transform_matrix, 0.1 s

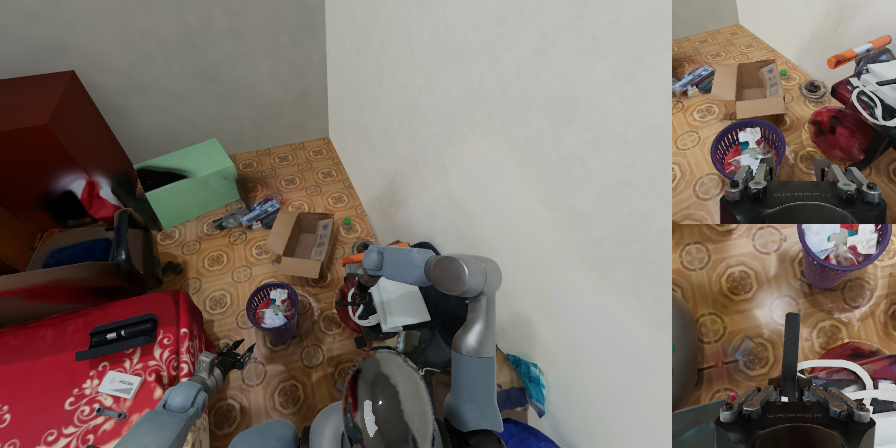R 498 -18 586, 0 20 -98, 100 -1 0, 17. L 330 355 676, 71 -29 -64, -38 -93 0, 42. Camera -67 77 1722, 65 -3 -76, -5 -100 -1
right matrix: 0.011 1.000 -0.003 0.498 0.979 -0.010 0.203 -0.018 0.203 -0.005 -0.979 0.586; gripper: 0.017
left matrix: 0.593 -0.380 0.710 0.330 -0.243 -0.925 -0.291 0.355 0.768 0.000 -0.641 0.676; gripper: 0.042

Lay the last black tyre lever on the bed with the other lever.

right matrix: -0.168 0.985 -0.038 0.489 0.966 0.172 0.195 0.026 0.199 -0.004 -0.980 0.591; gripper: 0.000
left matrix: 0.533 -0.571 0.625 0.366 -0.373 -0.821 -0.433 0.303 0.760 -0.002 -0.650 0.671; gripper: 0.043
